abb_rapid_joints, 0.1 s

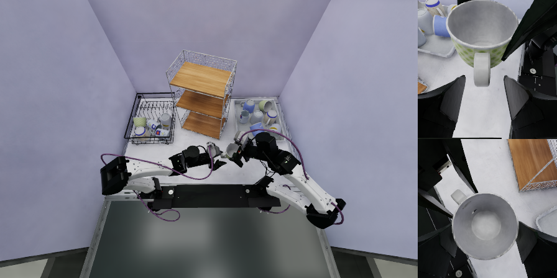R joints 41 39 51 -43 -16 -13, 149 -129 249, 45 74 -50, 87 -49 6, 84. L joints -68 71 34 28 7 3, 136 -73 209, 26 -95 -17, -97 -26 -4, 59. Camera -181 -1 956, 50 0 -87, -1 -100 -1
T_ROB_R: MoveAbsJ [40.8,39.5,51.2,-42.9,-15.5,-13.1], vmax, fine, tool0;
T_ROB_R: g_MoveTo 83.9;
T_ROB_L: MoveAbsJ [-67.7,70.5,34.4,28.4,6.9,3.3], vmax, fine, tool0;
T_ROB_L: g_MoveTo 59.3;

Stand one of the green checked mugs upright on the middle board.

T_ROB_R: g_MoveTo 42.5;
T_ROB_L: MoveAbsJ [-67.9,71.1,34.5,30.1,6.3,3.5], vmax, fine, tool0;
T_ROB_L: g_MoveTo 58.9;
